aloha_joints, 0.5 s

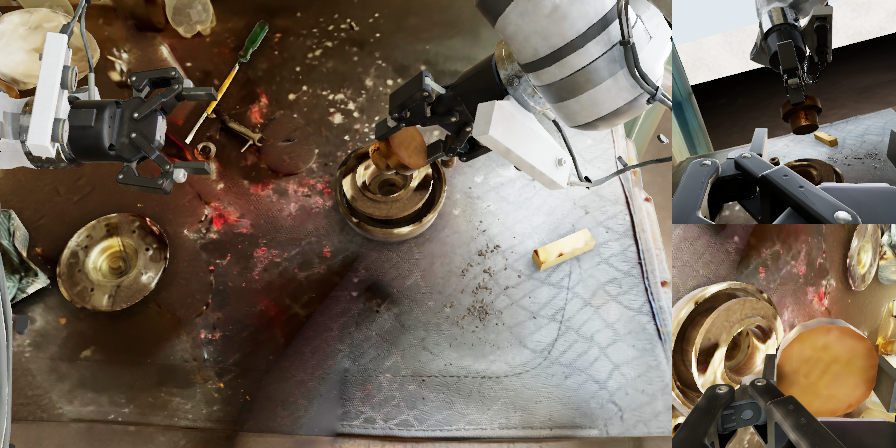R joints -17 13 38 -129 62 138 -31, 503 14 180, 0 73 -68, 0 68 73, 70. L joints 11 27 14 -121 -72 72 -15, 490 232 232, -1 -100 1, -97 1 -26, 89. Camera 2 -1 852, 50 11 -86, 6 -99 -10
[0.190, 0.464, 0.251, -2.108, -1.265, 1.249, -0.270, 1.00, -0.303, 0.223, 0.669, -2.250, 1.085, 2.411, -0.543, 0.79]

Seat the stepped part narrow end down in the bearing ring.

[0.223, 0.525, 0.259, -2.048, -1.235, 1.217, -0.259, 1.00, -0.022, 0.271, 0.508, -2.117, 0.353, 2.499, 0.182, 0.34]
